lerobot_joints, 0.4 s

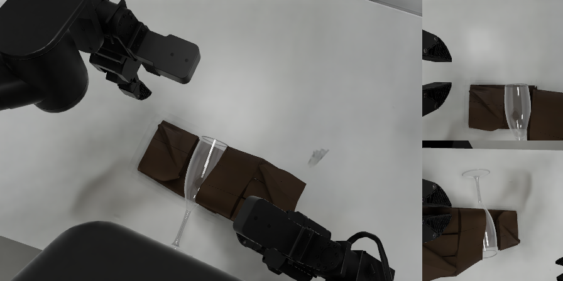R joints 32 -20 29 -139 59 42 73, 172 -47 164, 8 49 -87, 99 -17 0, 9. L joints -26 50 -55 -119 -29 49 -74, 349 185 158, 0 -17 -99, -99 10 -2, 30. Camera 144 4 966, 17 6 -98, 31 -95 0
{"right_j1.pos": 32.3, "right_j2.pos": -20.1, "right_j3.pos": 28.7, "right_j4.pos": -139.4, "right_j5.pos": 59.4, "right_j6.pos": 41.5, "right_j7.pos": 72.8, "right_grip.pos": 9, "left_j1.pos": -25.9, "left_j2.pos": 49.9, "left_j3.pos": -55.3, "left_j4.pos": -119.0, "left_j5.pos": -28.8, "left_j6.pos": 48.9, "left_j7.pos": -74.3, "left_grip.pos": 28}

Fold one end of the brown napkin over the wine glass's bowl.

{"right_j1.pos": 23.7, "right_j2.pos": -14.8, "right_j3.pos": 40.8, "right_j4.pos": -132.5, "right_j5.pos": 64.8, "right_j6.pos": 48.4, "right_j7.pos": 71.9, "right_grip.pos": 0, "left_j1.pos": -25.7, "left_j2.pos": 49.7, "left_j3.pos": -55.2, "left_j4.pos": -118.8, "left_j5.pos": -28.7, "left_j6.pos": 48.8, "left_j7.pos": -74.1, "left_grip.pos": 28}
